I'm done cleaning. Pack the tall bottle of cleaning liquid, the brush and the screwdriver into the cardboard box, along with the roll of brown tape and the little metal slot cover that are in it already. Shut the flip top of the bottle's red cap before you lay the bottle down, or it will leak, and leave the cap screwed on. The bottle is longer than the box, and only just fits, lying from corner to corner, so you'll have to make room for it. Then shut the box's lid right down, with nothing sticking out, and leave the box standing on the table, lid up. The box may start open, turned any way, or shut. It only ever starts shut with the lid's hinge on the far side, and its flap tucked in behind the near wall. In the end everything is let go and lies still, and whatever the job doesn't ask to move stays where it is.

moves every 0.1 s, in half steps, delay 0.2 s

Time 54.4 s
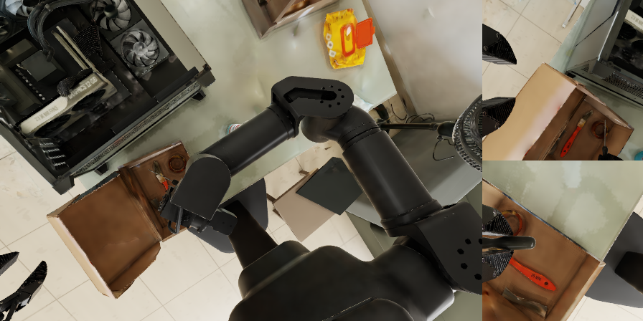C605 R501688214499600500452500412017e569615259 L425640189514596526588500452042e444570097

R520648498e496544461
R520574498e498522480
R505518497
hold
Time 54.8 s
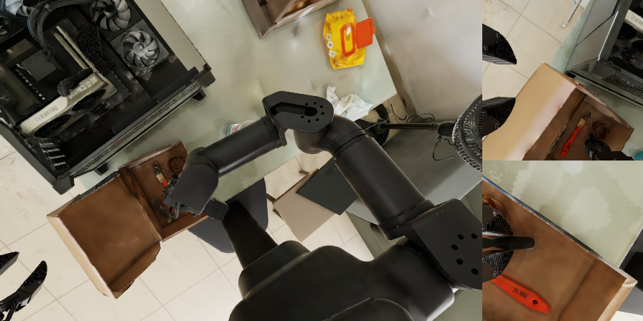C605 R502714214500600501451500413017e568620254 L425640189514596526588500452042e444570097

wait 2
R499504497
R499508497
R500510500
R500510500
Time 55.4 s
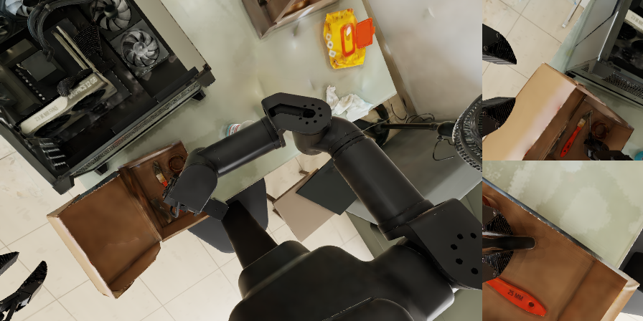C605 R501714214500600500451500413017e567621253 L425640189514596526588500452042e444570097

R501506498500498500514
R501504498500498500513
R501502498500498500511
hold
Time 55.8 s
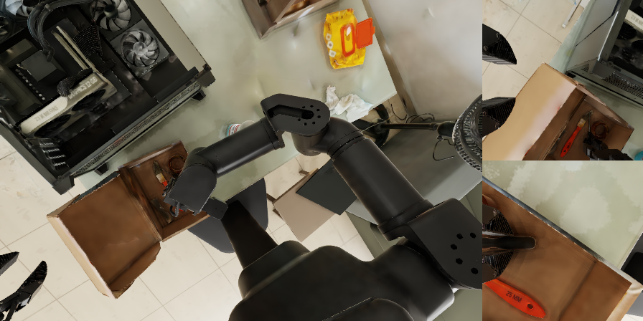C605 R501716213500600500452500413025e567621253 L425640189514596526588500452042e444570097

hold
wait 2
R500460500
R500422500
R492400504e516486522
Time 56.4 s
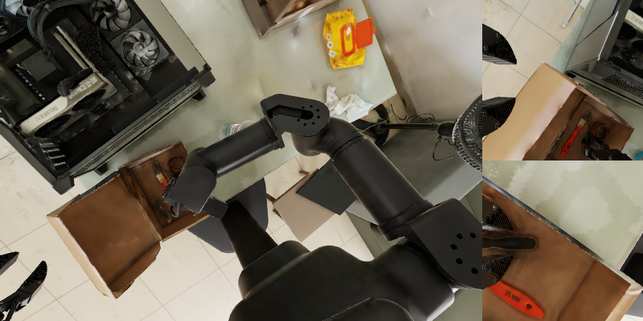C605 R502714213501600500452501412029e568620254 L425640189514596526588500452042e444570097

R494398504e512484521
R496398499497502501540
R495400503499502502540
R494440506501502503540
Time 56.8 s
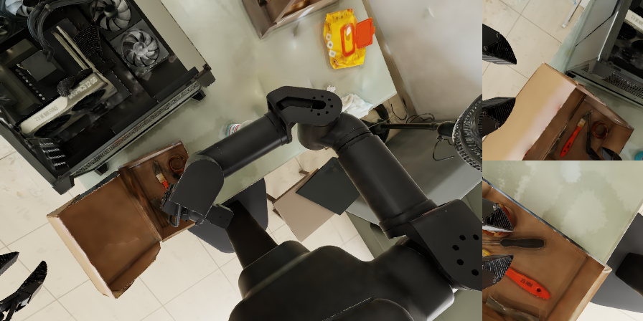C605 R502694213501600500452500412038e569617257 L425640189514596526588500452042e444570097

R496478505501500503540e496482511
R501498504500500500533e498488508
R501498504500500500521
R501500503501502498509
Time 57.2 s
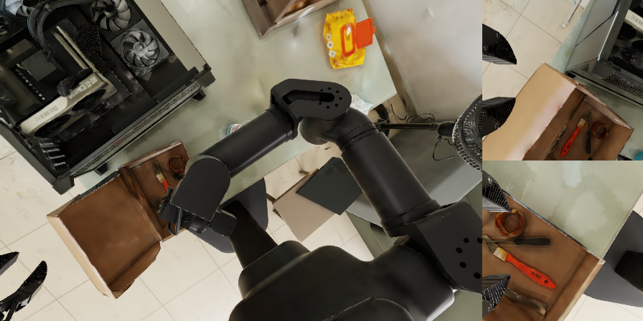C605 R501686213499600500452500412091e569614260 L425640189514596526588500452042e444570097

hold
hold
hold
hold
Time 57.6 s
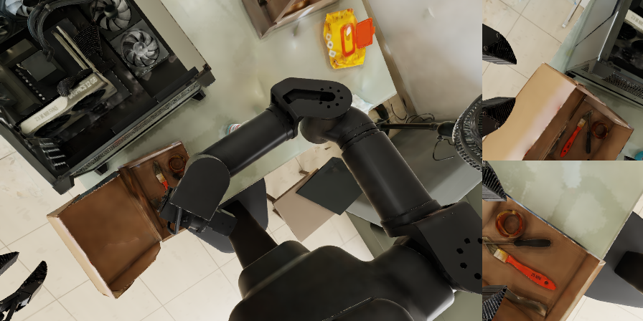C605 R501686213500600500452500413100e569614260 L425640189514596526588500452042e444570097

R502496507e507500504
R508486528496504501500e525498512
R517472558489508503500e553498526
R527458591485512506500e579496534
R538444617486514510500e600492537
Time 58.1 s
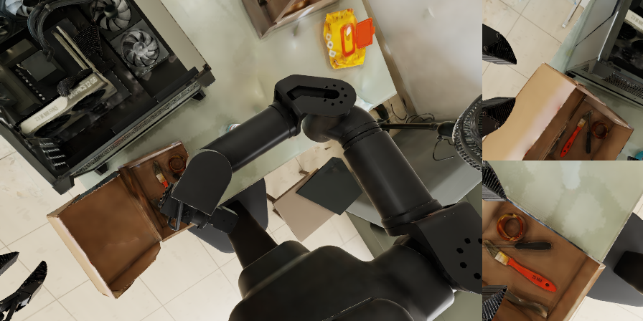C605 R503684219500600497450497414100e575613263 L425640189514596526588500452042e444570097

R553430641489516513500e617484534
R572416660494516517500e632476528
R594404671500516521500e643466519
R613394671507514523500e649456508
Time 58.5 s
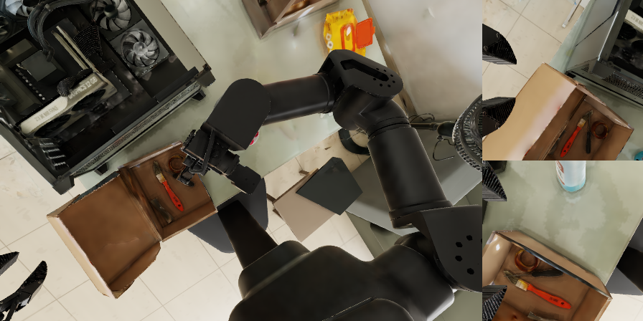C605 R514670245491599489443486419100e596609268 L425640189514596526588500452042e444570097

R630386662516512522500e645446495
R638382644521510519500e636440483
R637384622527506515500e620438474
R628390596528504511500e602440470
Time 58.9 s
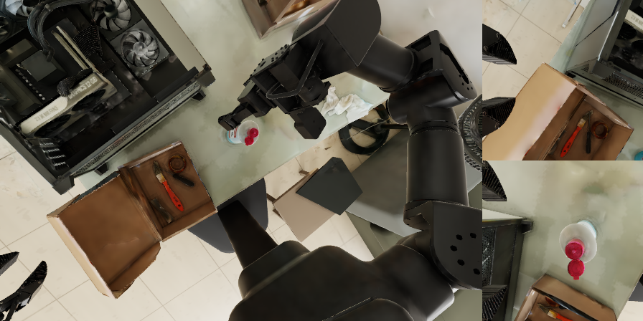C605 R539648277475597498440483422100e623600269 L425640189514596526588500452042e444570097

R608404569527500509500e581446470
R583426548522500505500e559458473
R549456524514500502500e533474483
R522484509506500500500e513490492
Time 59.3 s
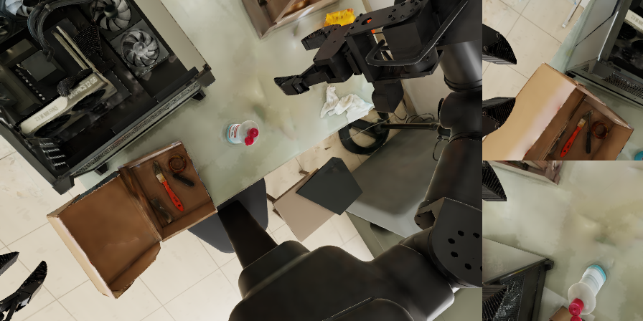C605 R561628292469594515440493420100e640590264 L425640189514596526588500452042e444570097

R506498500
hold
hold
hold
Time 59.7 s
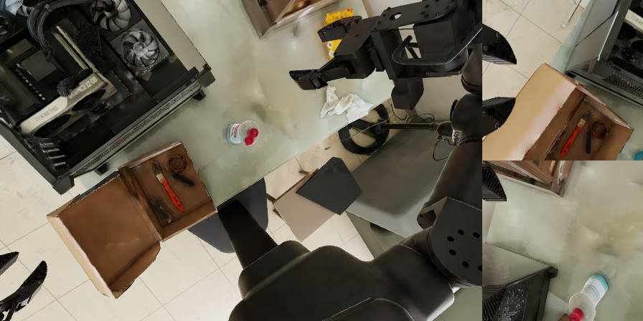C605 R563626293469594517440495420100e643588263 L425640189514596526588500452042e444570097

R497510495492504499500e497504501
R488530479472514503500e491520501
R473554460443528507500e485542499
R466578443417540509500e478560495
R465596434396552504500e477576488
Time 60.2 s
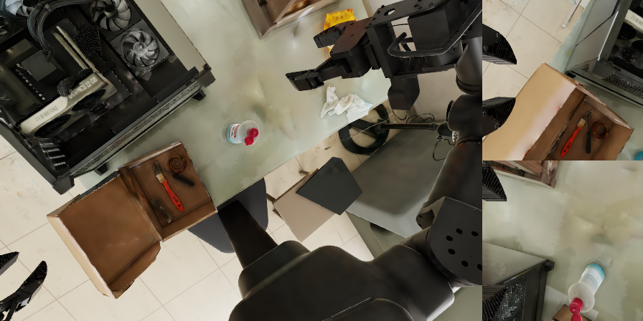C605 R560631289467594501433477429100e641593262 L425640189514596526588500452042e444570097

R469608433381562497500e476588477
R477616434375566489500e478596463
R491622438373566482500e482594452
R502626442377564477500e485588443
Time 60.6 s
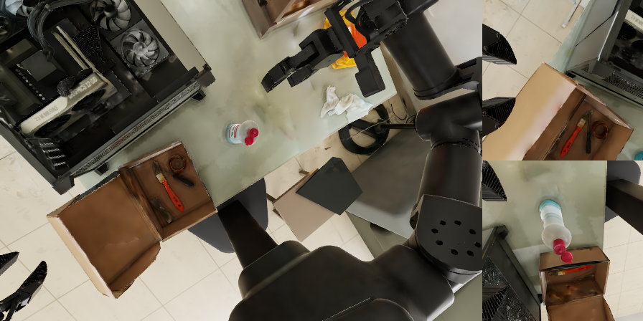C605 R553649275454572447417445497100e637608258 L425640189514596526588500452042e444570097

R514624446387556474500e490578440
R523610449404546477500e494564441
R524588457426536482500e498546449
R518556470456522488500e500528466
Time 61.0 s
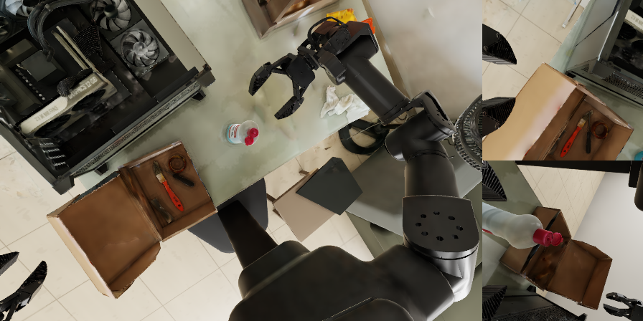C605 R554671265435527429424483563100e634622249 L425640189514596526588500452042e444570097

R507524485483508494500e501510485
R501504498
hold
hold
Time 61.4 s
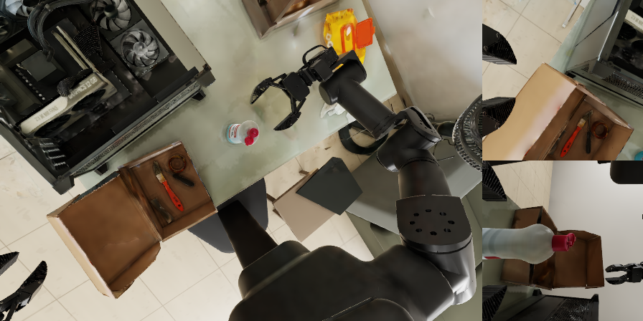C605 R557678262430517431430500571100e634627243 L425640189514596526588500452042e444570097

hold
R473512479e498506493
R429530435e494518481
R419532413e493522475
R458516442e499512485
R493504483
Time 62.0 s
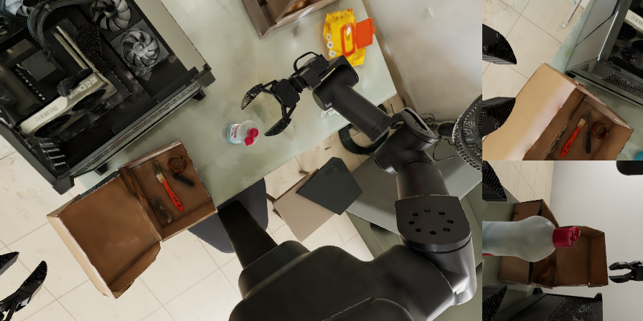C605 R546682252429517431430499572100e633629242 L425640189514596526588500452042e444570097

hold
hold
hold
R499500502500500500460 L511498506503504499492
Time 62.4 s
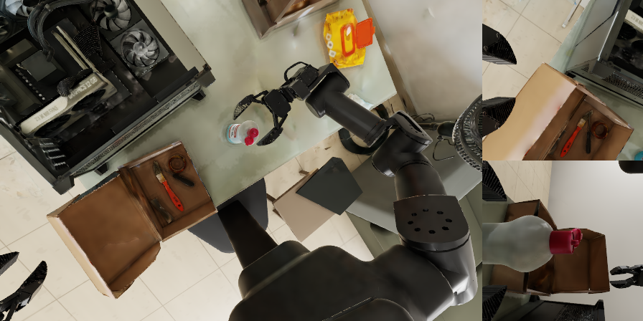C605 R545683250430517431430500571100e633630240 L425640189514596526588500452042e444570097

R500500500500500500460 L520494509506510500492
R500500500500500500460 L528492511508514502494
R500500500500500500467 L526492511508514502500
R500500500500500500480 L527492513506514502500
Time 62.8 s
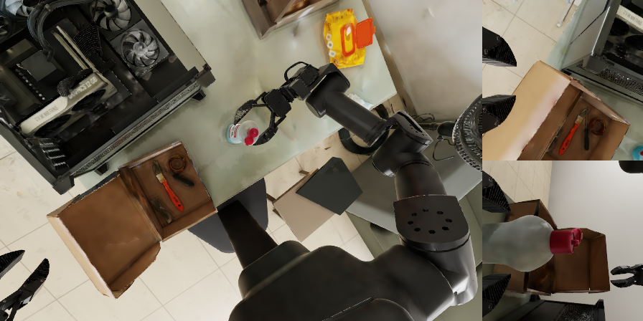C605 R545683250430517431430500571064e633630240 L429639191515595528585502447035e445570096

R500500500500500500482 L515496507504508501500
R500500500500500500482 L516494507506510502491
R500500500500500500482 L520494509506512502491
L526492511506514502493
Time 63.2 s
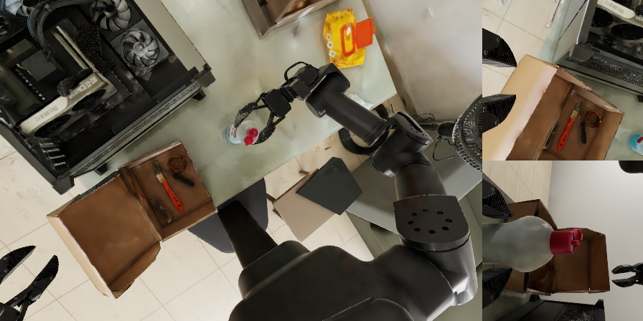C605 R545683250430517431430500571063e633630240 L433637193517594531580506440030e446570094

L527492513508516502500
Re503492509 L528492511508516502500
Re503492509 L517496506504508501500
L515496507504508501492
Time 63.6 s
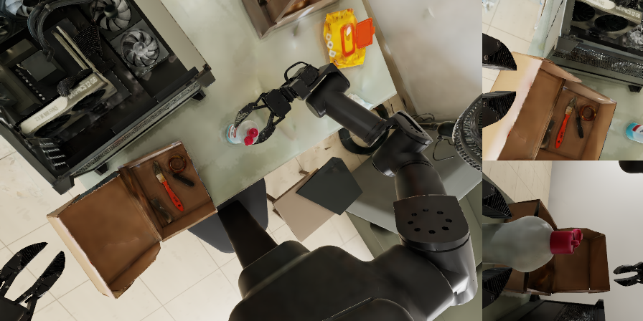C605 R545683250429517431430500571063e633630241 L438636195519592533573509433026e447570094

L522494511506512502492
L525492512508514501494
L526492511508514501500
L526492511508514502500
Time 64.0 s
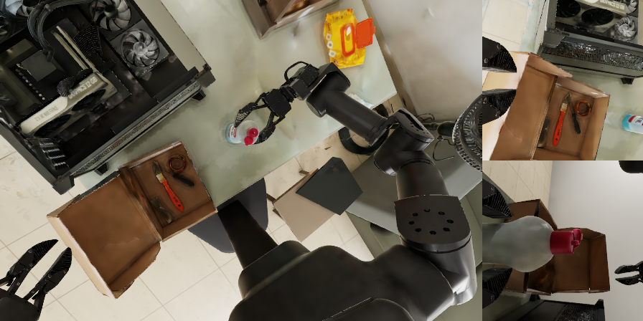C605 R545683250430517431430500571063e633629242 L442635197521591535568512428019e448570093

L516496507504508501500
L516496507504508501492
L522494511506512502492
L527494513508516502494
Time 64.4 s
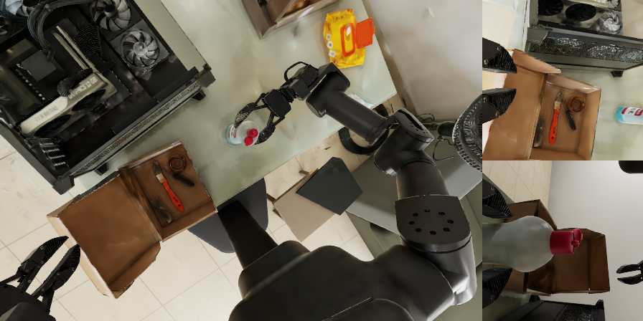C605 R545683250430517431430500571063e633629242 L446634199523590537562516423017e448570092

L527494513508516502500
L528494511508514502500
L516496507504508501500
L516496507504508501500
